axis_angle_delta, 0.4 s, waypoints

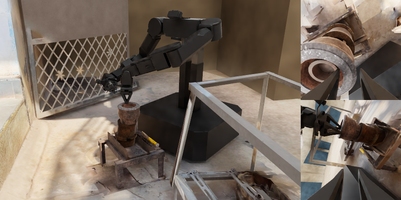R 471 -285 427, 34 91 -24, 28 -34 -90, 25. L 573 -59 439, 1 -2 -100, -72 -69 1, 35. Base. Camera 1593 1042 989, -70 -63 -34, -67 74 0

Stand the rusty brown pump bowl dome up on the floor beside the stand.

right rotation: 0.75 -0.45 0.49 0.1; gripper: 2.4
left position: -0.4 0.2 0.0; rotation: 0.59 0.05 0.81 1.6; gripper: 3.5
base: 0.0 0.0 0.0
